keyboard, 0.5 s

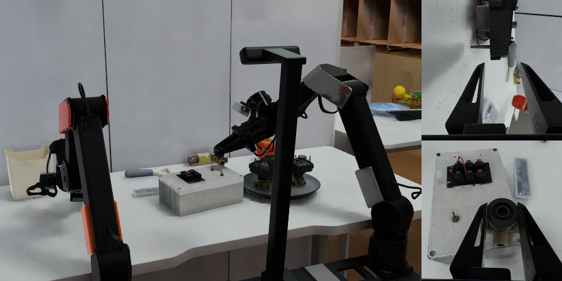R 25 401 1374, -88 34 -33, -36 -2 93, 30. L -326 483 1334, 3 37 93, 3 -93 37, 36. Camera 528, 0 26 96, 100 0 0

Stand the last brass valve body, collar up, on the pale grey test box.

R> f7 s1 x13 L> f7 w15
